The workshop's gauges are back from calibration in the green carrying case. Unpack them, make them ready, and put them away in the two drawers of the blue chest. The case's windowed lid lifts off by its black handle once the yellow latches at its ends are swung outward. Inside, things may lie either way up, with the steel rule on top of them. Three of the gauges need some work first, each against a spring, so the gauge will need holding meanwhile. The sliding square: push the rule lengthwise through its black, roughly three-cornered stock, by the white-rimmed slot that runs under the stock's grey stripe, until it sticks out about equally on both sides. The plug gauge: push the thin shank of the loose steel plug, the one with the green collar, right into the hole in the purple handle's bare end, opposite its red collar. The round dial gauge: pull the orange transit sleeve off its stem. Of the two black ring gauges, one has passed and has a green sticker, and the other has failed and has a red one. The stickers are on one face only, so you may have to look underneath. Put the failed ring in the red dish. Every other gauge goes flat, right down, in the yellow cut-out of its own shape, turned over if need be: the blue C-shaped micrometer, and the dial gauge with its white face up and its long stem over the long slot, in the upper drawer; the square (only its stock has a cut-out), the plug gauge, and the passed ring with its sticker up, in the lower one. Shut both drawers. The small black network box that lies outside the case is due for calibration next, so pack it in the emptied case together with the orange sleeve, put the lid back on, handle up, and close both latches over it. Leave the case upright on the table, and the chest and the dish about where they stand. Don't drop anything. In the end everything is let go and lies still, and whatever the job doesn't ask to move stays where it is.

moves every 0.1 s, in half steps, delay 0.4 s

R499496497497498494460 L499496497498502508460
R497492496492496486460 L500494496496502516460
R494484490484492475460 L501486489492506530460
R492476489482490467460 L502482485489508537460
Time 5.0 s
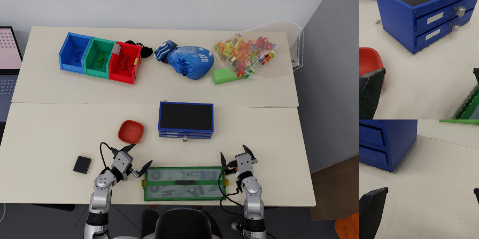C568 R557741319475535590595492529082e569730236 L479735315565531570574497433082e447725239

R491474484477486462462 L501482482487510543464
R491478484475486463478 L500484479484512541480
R492480482474484465500 L500486479484512541500
R493482480473484467500 L497488480482512540500
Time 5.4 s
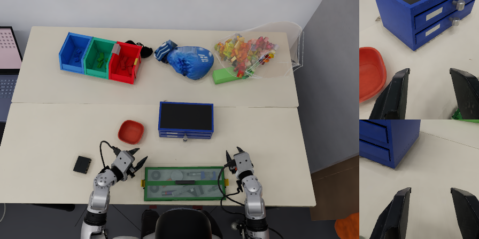C568 R557738318476544587593483534022e573727238 L478733314561543567572506431021e444722242

R495482479473482467500 L497492476480514539500
R495484479472482468500 L496494475479514538500
R496486477470482467500 L495500472479516538500
R495488477469482469500 L494504469477516538500
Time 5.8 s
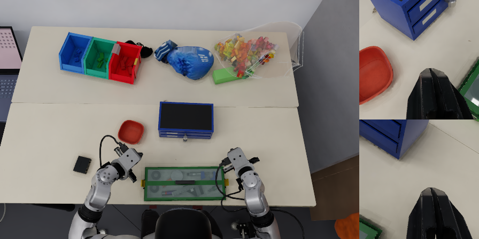C568 R555733316479559578583468546000e579720246 L478729312552562559563519425000e439713249

R496492475471480470500 L491508467474516538500
R495498472470478472500 L491510467475516537500
R493504471470478472500 L490514465473516536500
R491506470469478474500 L490514465473516536500
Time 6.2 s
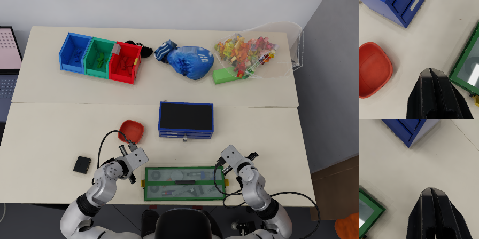C568 R553729312483574565568461562000e583708255 L478727308541578547549525416000e437703256

R492510468470478476500 L488512468475516537500
R494510469470478476500 L486512472475516537500
R491508470470476479500e490438517 L485512469472518535500
R490506472470476479500e486438517 L486510472473518533500
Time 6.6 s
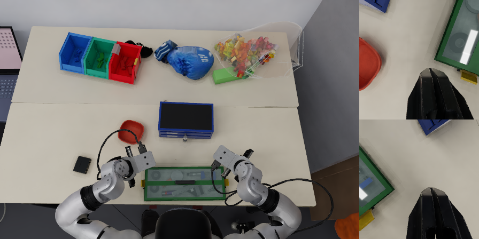C568 R551727308486584552552461576000e584698261 L479727303531589533534522409000e437694262

R492510468467476482500 L489510471472518530500
R492510468467474482500 L489508474472520530500
R494506474469476485500 L490504485482512520500e519466515
R494502483477480487500 L492502498492502510500e510476506
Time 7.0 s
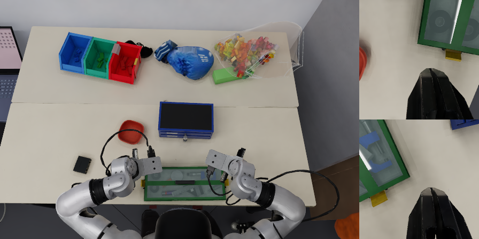C568 R549727303491593536532468589000e583687265 L478727297514597517517515403000e441685267

R492500489483484490500 L496502500496496503500
R497496498491492495500 L498502503
R496494503495492497500 L501496507
R495494502493490496500 L500496509
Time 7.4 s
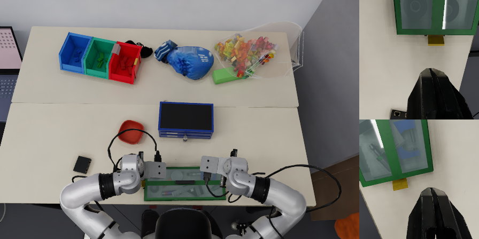C568 R547728296497599516513484598000e580680267 L477728293501600503503503400000e444679271

R493492501491486495500 L501496507
R492492498491486495500 L502496505
R495492504497492498500 L501496503
R497492510
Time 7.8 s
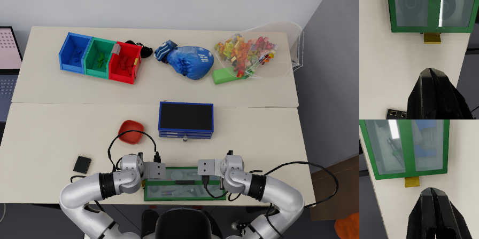C568 R546729293500600506504494600000e578678269 L477729292499600501504501400000e444678271

R499490513
R498490515506504501500
R498490515506504501500
R499492513
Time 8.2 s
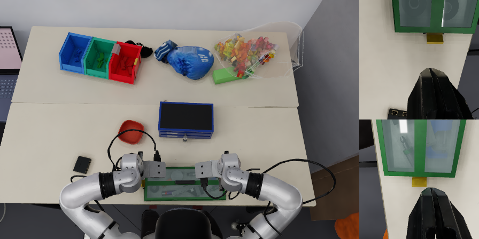C568 R545729291502600499496501600000e577677270 L477729293500600502505502400000e445678271

R498494508
R498496503
hold
hold
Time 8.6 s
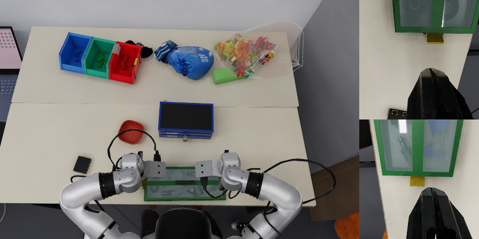C568 R545729292502600500496500600000e577676270 L477728293500600502505502400000e445678271

hold
hold
R504510497 L504512497
R508520493 L507522495
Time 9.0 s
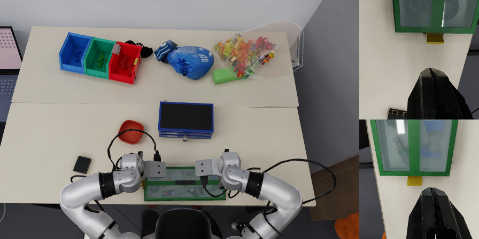C568 R545728293501600501497499600000e577677270 L477728293500600502505502400000e445678271

R515540485 L515542490
R520552481500502500500 L521554487500502500500
R521556479 L522560485
R519556478 L520556488503504499500
R513550484 L513548493
R509546489 L507544499
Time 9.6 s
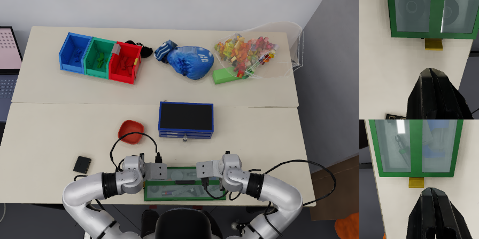C568 R547734291502600501498499600000e578679269 L479735291500600501505501400000e446683273

R503536495 L502532505
R503530495 L502522505e503502502
R507518495 L494512503e497490498
R514510496 L486508492
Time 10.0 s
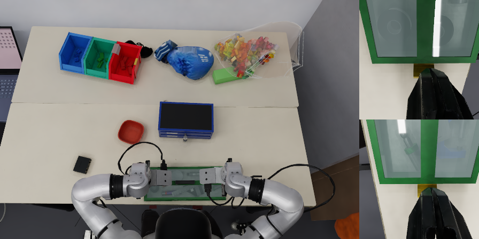C568 R549742289501600501499499600000e580684268 L481743289500600500503500400000e447690275

R523506496 L476508494
R531506494 L472506496
R533510493 L472508496
R532512492 L471510498
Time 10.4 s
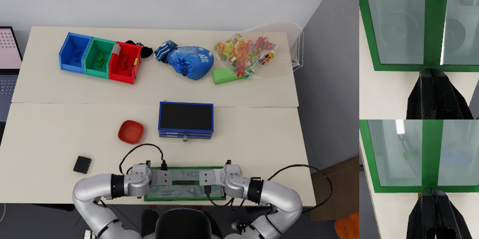C568 R549745288501600502498498600000e581686268 L481746290500600503503503400000e447691274

R532516492 L471514498
R533518493 L471518498
R529518493 L479516497
R524516493 L488512498
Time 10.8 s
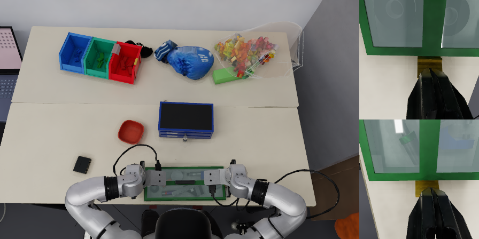C568 R553746289501600503498497600000e583685265 L476747290500600503504503400000e444689271

R516508493 L495498497
R511504492 L497486496
R505480491 L499464497499504502500
R499458493 L503448495497508501500
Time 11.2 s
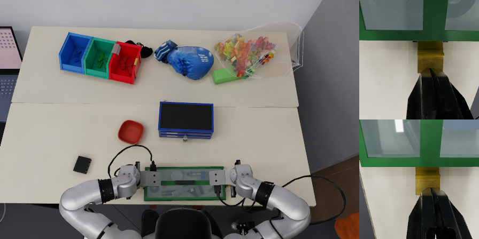C568 R558748289501600503497497600000e585685262 L472749290501600503503503400000e441688268

R474454493496502503530 L498454495497522501500
R449464490494502506530 L493472492496534503500
R430482486495502509521 L490488492498544503500
R423490487496502511500 L490492494499546502500
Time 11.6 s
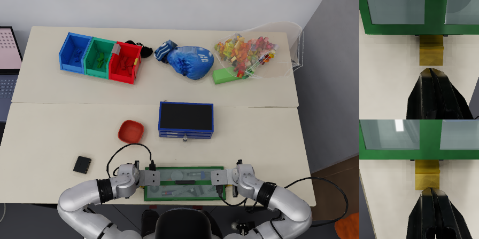C568 R559746289501600503498497600000e585684262 L472745290500600504502504400000e441686267

R441498490496504507500 L491496495497534501500
R440496492498504508500 L493494496499534502500
R434496495498502508500 L492492498499538502500
R441496495498502508500 L491494500499532502500
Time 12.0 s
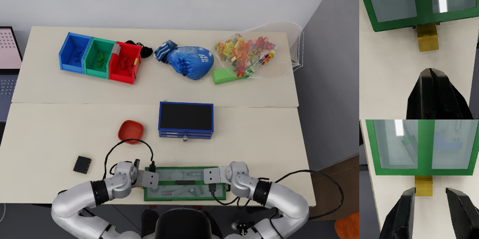C568 R550740289498600503497497600028e582683265 L471739290501600503485503401000e439681264

R444498494496504507500 L491494500499534502500
R437496497498504508500 L492492498499536502500
R444498494498502508500 L491494500501530503500
R445500497498504508500 L492494498498534503500
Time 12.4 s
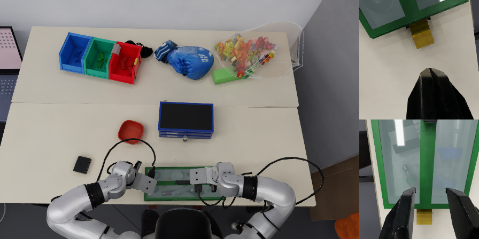C568 R536739288492600501496498600028e575687273 L470737290502600503462503407000e437679261

R444502499498504508500 L490494497498536503500
R447502496497502505500 L489494499499530502500
R466514499 L489492499499534502500
R472524496497502501500 L491492500499536502500
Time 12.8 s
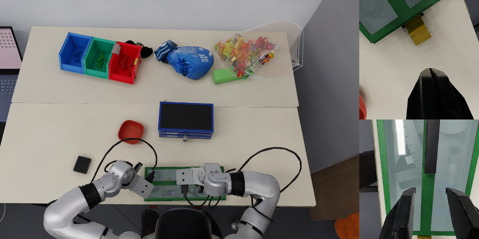C568 R526738288487599502498497600028e567691279 L470735290502600503446503416000e437678258

R478526495 L492492498499530502500
R491530495 L492492498499530502500
R497528496 L491492500499530502500
R499528497 L491492500500530500500
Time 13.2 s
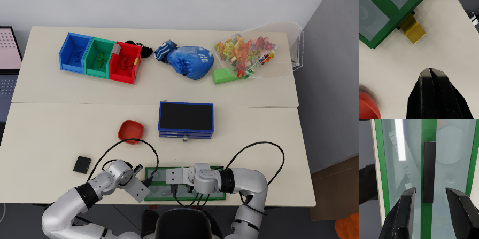C568 R517739288484599502498498600028e561693281 L468734289502600502433503426000e436678257

R501520498e503494499 L494494499500520500500
R501512498e503488502 L492492498500526500500
R501508489 L491490500499534502500
R502506492 L491492500499530502500
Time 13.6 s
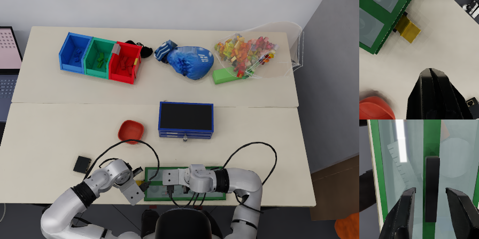C568 R515743288484599501499499600028e558696282 L467732289502600501420502440000e436677256

R503504495 L491492500499532502500
R503502495 L491492500499536502500
R502502497e501480503 L493492501499530502500
R501502498498500499471e501480503 L496496500499516502500
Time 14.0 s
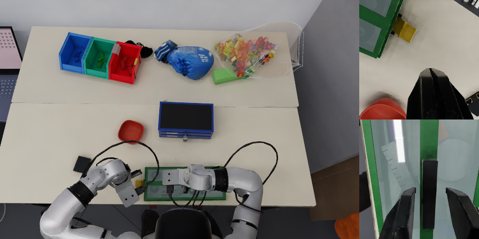C568 R515745288484599502498497600028e558695282 L466730289502600501411503455000e436677255

R500502496497502501471
R499502497497502501484
R499502497500500500488
R501502498500500500488
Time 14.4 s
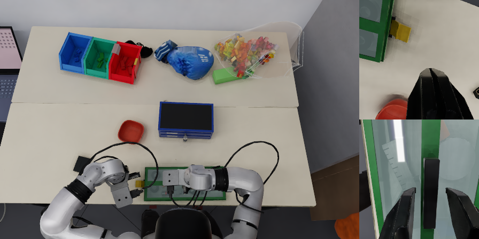C568 R515745288484599502498497600022e559695282 L465729289502600501405502469000e436677256

R499502497500500500488
hold
hold
hold
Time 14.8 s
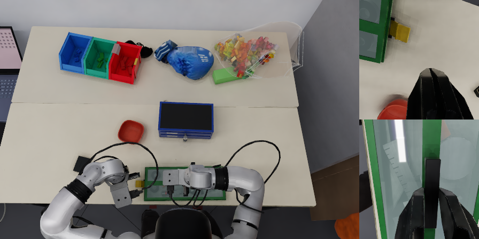C568 R515745288484599502498498600012e559693282 L465729289502600501404502470000e436677256

hold
R500492500
R500482500
R510466499
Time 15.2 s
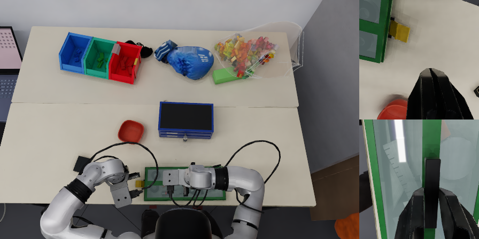C568 R515745288484599502499498600012e559693282 L465729289502600501404502470000e436677256

R515452502
R542462503e544440483 L505500498500502500500
R563478503e562442470 L513498498
R558494498 L513498498
R555502492 L530492496501504498540
R559498501503494502490 L547486494501508498540
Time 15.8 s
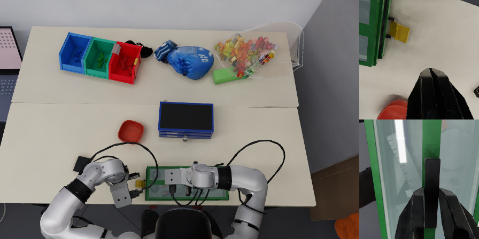C568 R518741288485599501499498600012e561690281 L465729289502600501404502471000e436677256

R560496508 L548486492499508497540
R555498503504494500490 L558484491499508497540
R563498503 L568482489498508499538e525478537
R561496506 L563484489498508499523e527476533
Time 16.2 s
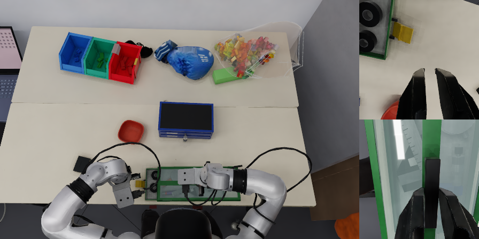C568 R532739288485599501501500600012e572682275 L469728289501600502404501474031e437676258

R560500503 L559488485496504500507
R565500502 L563492482494504499500
R563500503 L558488486496506500500
R562500504 L560484490498506499500
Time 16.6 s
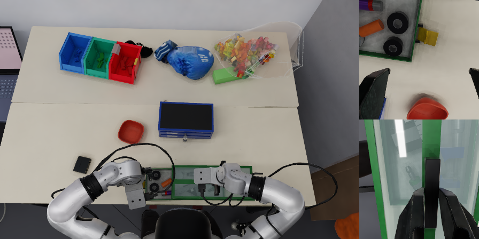C568 R541739288485599502501499600012e580679267 L479725288501600503402502480077e440675263

R567500503 L568480489498506499500
R565498506 L560482490498506499500e550466525
R566498505 L558482493499504497500e551462519
R571498505503498499490 L564484492497504498500
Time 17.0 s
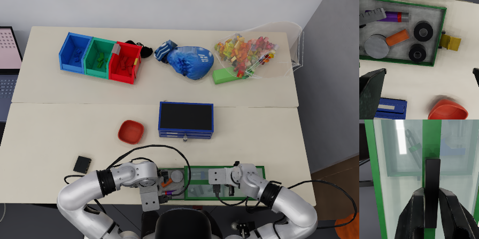C568 R552739287484599501499499600012e585677258 L489723286501600502401501485081e447672270

R567498503 L556490490496504500500
R566498505 L560484494498502499500
R573498504 L566478496499504497500
R569498504 L560480494499506497500
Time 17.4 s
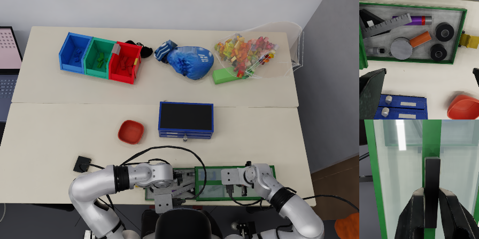C568 R565739287484599501499499600012e588677252 L502720284501600502400501493081e457667276

R569496504 L532486500e531474494
R574496502504502500490 L510492503e511474488
R570496502
R572498501
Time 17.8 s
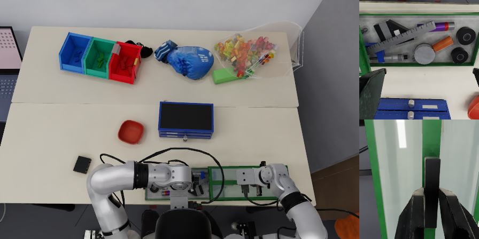C568 R574739288484599501498498600012e589676248 L512718283501600501400501498081e466664279

R574500502
R563502503
R551508503 Le505484491
R542516503 Le506482490
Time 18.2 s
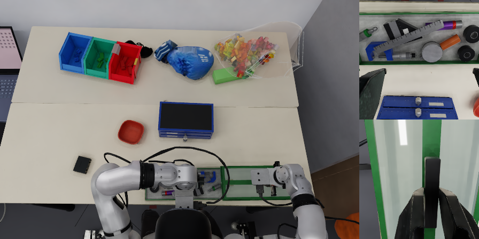C568 R585739288484599502498497600012e589677247 L514717283501600501400501498081e469661278

R540520502
R535518503504504500490
R526514503504504500490
R521512503504504500490
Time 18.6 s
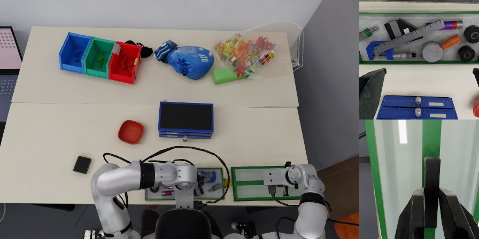C568 R595741288485599501497498600012e589679250 L514716283502600501400502497081e469661278

R519510503504504500490
R514508503504504500490
R512508502504506497490
R511510501504506497490 Le507488492
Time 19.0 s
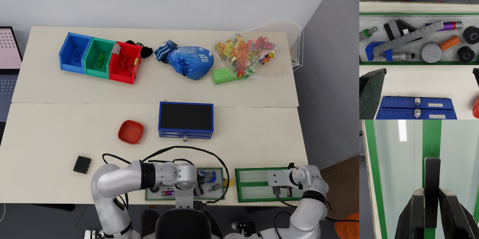C568 R599745287484599501496499600012e588683253 L514717283502600500400502497081e470659277

R509512500 Le505488491
R508508498
R510506499
R510504499
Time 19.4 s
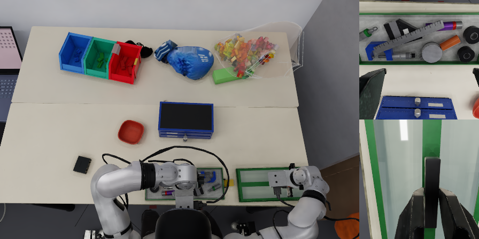C568 R600748288484599503497497600012e588685255 L514716283502600501400502497081e470659277

R511504497
R511504497
R510504499
R510504499
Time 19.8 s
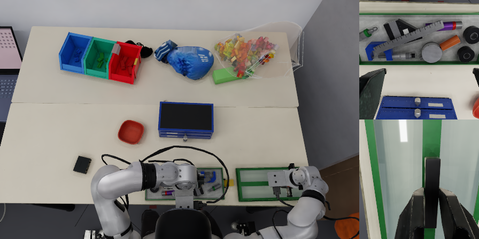C568 R600748288484599502497497600012e588686255 L514717283502600501400502497081e470658276

R509504496
R508504498
R508504498
R508504498
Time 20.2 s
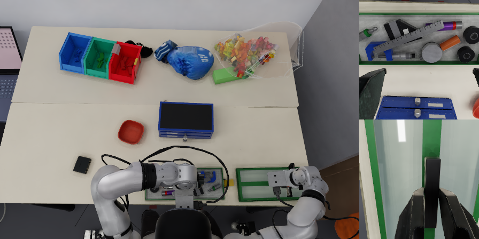C568 R600748288484599503497497600012e588686255 L514717283502600501400502497081e470658276

R508504498
R508502498501504498516 L501508514506500501460
R509502496501504498516 L502516529512500500460
R509502496500504500513 L502530554521500500465
R506500497 L502540570528502499485
R504498500 L501534560523502499495
R500480500 L501534564525502500500
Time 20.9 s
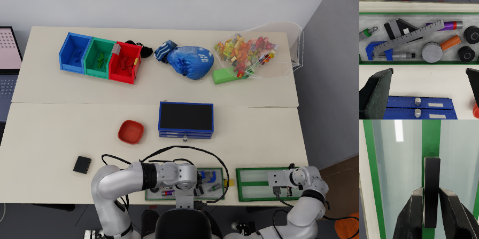C568 R600749288484599503497496600019e588686255 L514717284502600501400502497058e471658276

R500462500 L502536570528502499500
R497464501 L501532560525502500500
R483466502501494498500 L501530564527500501500
R468464505502488497500 L502534570530502500500
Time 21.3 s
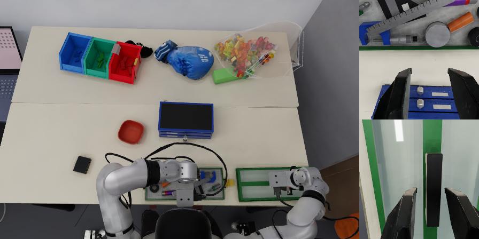C568 R601749288484599503499496600026e588686255 L515723293502599513400503498034e473661278

R470470504501486494500 L503530561525502500500
R454480504499480493500 L500528566527502501500e507534516
R439482507501474489500 L501532572528502499500e509540516
R445482508501476489500 L503526561525502500500
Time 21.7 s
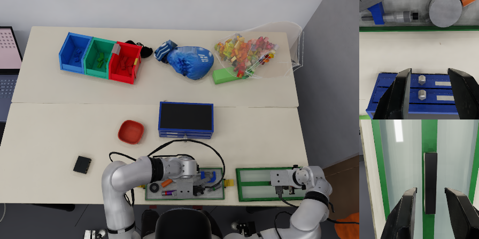C568 R600742288484599504498495600026e589682252 L516729303503597526400503500034e475665281

R441484508501474489500 L504522566528502499500
R436482513501472489500 L502530570530502500500
R443482512503476490500 L501526560525502500500
R444482510503476490500 L500522555522502501500
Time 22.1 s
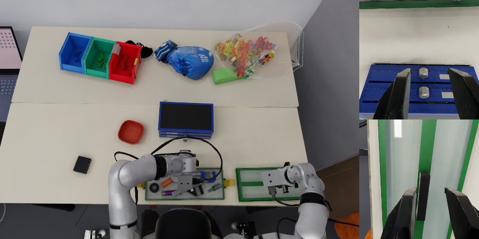C568 R592738289488599503486495599026e589678249 L516736313503593538400503500034e477671284

R443482512503476490500 L500520546516502500500
R442480514503474490500 L500524541513502501500
R462486511501482494500 L498510529511502501500
R470486509503486495518 L498506520507502504500
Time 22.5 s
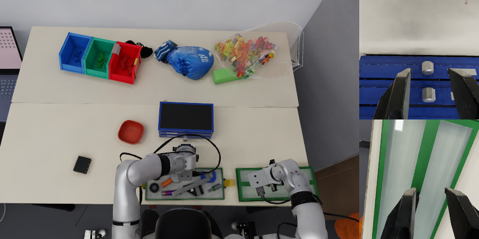C568 R583736290493600502473496596026e589676248 L517742322503587549400503501034e480677285

R471486511503486495518 L499504513
R468486512503484495511 L500506512
R471488511503486495500 L499504511
R476488510505488496500 L498504508
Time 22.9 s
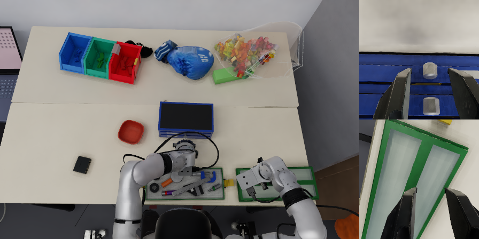C568 R575734290497600500463498593033e588676250 L517745327503584554400503502034e483681286

R476488510505488496500 L498504508
R478488511504490497500 L498504508
R478490511504490497500 L500504509
R484490509504492497500 L499500506
